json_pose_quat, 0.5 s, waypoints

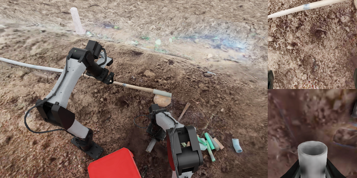R 243 -49 390, -2 -2 -100, 0 -100 2, 27. L 278 313 671, 45 1 -89, 2 -100 0, 98. Camera -143 -142 1254, 56 35 -75, 53 -85 0
{"right": {"position": [0.243, -0.049, 0.390], "rotation": [0.009, 1.000, -0.001, -0.011], "gripper": 0.027}, "left": {"position": [0.278, 0.313, 0.671], "rotation": [0.004, -0.973, -0.009, -0.231], "gripper": 0.098}}

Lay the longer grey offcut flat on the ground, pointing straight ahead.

{"right": {"position": [0.240, -0.051, 0.376], "rotation": [0.013, 1.000, -0.001, -0.016], "gripper": 0.020}}
